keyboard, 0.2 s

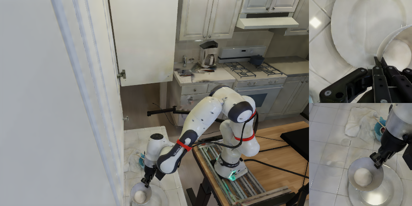R -45 981 496, -17 95 -27, -52 -32 -79, 4. Camera 1082, 0 60 80, 100 0 0

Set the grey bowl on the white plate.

> d11 f6 s5 x4
